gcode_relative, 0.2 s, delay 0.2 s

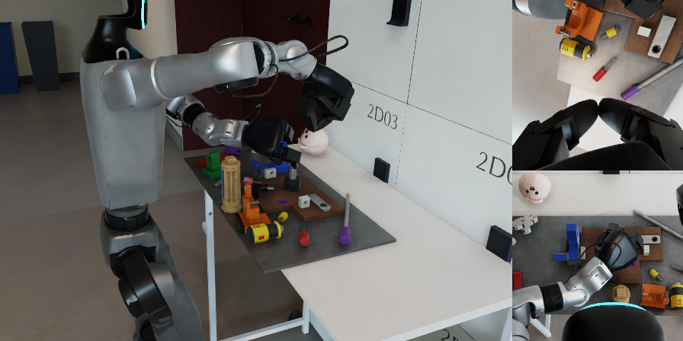R 331 -163 221, -23 -7 -97, 94 26 -24, 0, tips -13 83 122, -12 91 121, -50 44 58. L 351 -7 91, 66 17 -74, 37 -92 13, 38, tips 11 59 125, 12 106 131, 46 41 54. Camera -90 -920 514, 34 85 -40, 93 -37 1

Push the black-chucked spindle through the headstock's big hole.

T2 G91 G1 X-0.8 Y0.6 Z-3.9 A3.9 B-6.9 C-2.7 S44.9
T2 M100 (index) 0.2 0.9 0.2
